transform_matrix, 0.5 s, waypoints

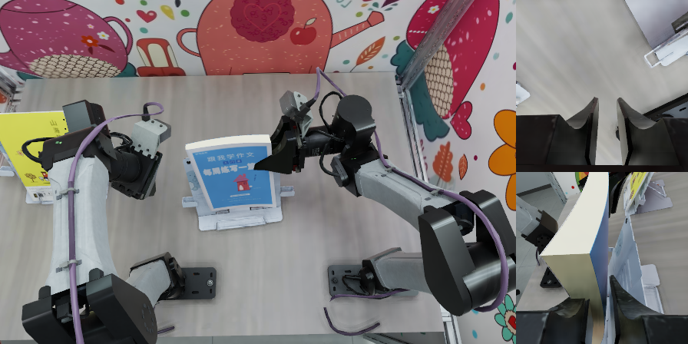R 225 32 205, -11 99 -1, 95 11 -29, 14. L 198 270 132, 24 -24 -94, -49 -86 9, 20. Camera -23 28 810, 35 0 -94, -2 -100 -1
right matrix: 0.291 0.950 -0.114 0.225 0.045 0.106 0.993 0.032 0.956 -0.294 -0.012 0.205; gripper: 0.014
left matrix: 0.834 -0.495 0.245 0.198 -0.442 -0.864 -0.239 0.270 0.330 0.091 -0.940 0.132; gripper: 0.020

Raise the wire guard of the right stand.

right matrix: 0.259 0.959 -0.115 0.223 0.031 0.111 0.993 0.033 0.965 -0.261 -0.001 0.212; gripper: 0.000
